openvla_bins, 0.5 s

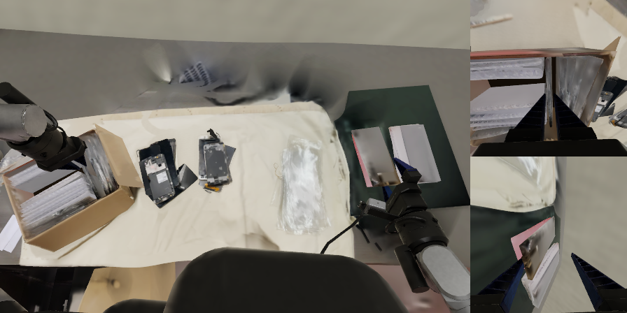R 438 45 812, -7 -69 72, -2 -73 -69, 93. L -453 26 838, 1 32 95, 85 -51 16, 19. Camera 871, 0 -33 -94

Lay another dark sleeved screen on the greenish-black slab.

128 126 130 120 128 127 232 128 131 136 128 128 128 46
